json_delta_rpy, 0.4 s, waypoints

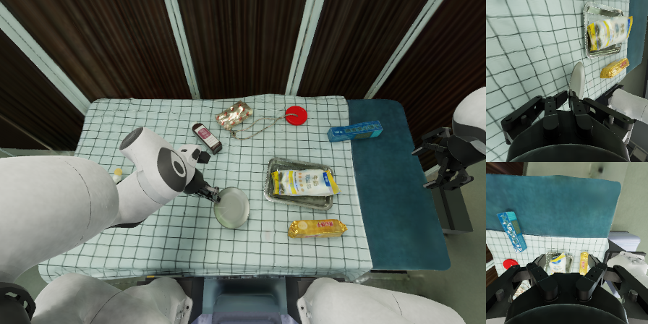R 330 -466 275, -1 17 -99, -100 -2 1, 85. L 297 94 121, -16 -47 -87, -30 -82 49, 7. Camera 80 0 865, 42 0 -91, 0 -100 -1

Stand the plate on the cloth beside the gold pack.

{"right": {"position": {"x": 0.0, "y": 0.2, "z": 0.2}, "rotation": {"roll": 0.0, "pitch": 0.1, "yaw": 0.0}, "grip": 1.00}, "left": {"position": {"x": -56.7, "y": 5.7, "z": -31.0}, "rotation": {"roll": -0.5, "pitch": 0.4, "yaw": -14.3}, "grip": 0.00}}
